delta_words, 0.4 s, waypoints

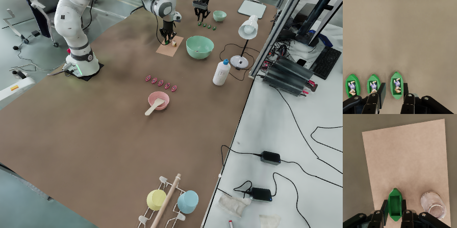R 23 861 1285, 0 100 0, 90 0 -43, 25. L 306 838 1586, 1 100 1, -88 0 47, 32. Camera 883, 5 82 57, 100 -6 0

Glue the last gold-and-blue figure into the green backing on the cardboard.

R tipaway 0 open 12 L left 10 up 30 near 70 cw 13 tipleft 1 close 1
